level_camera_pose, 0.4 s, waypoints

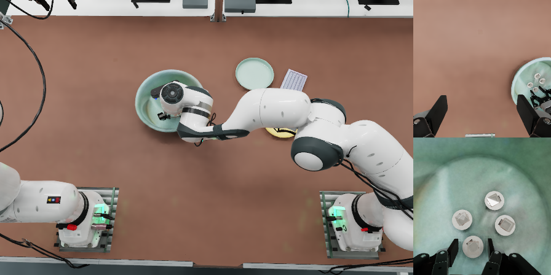R -155 1015 470, -12 96 25, 90 0 44, 50. L -480 621 671, 5 100 3, 100 -5 0, 89. Camera 1038, -1 94 33, 100 1 0
R461754367488596525590500544050 L380655418505600503600495500089

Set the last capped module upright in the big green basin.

R462730367488596524590500543050
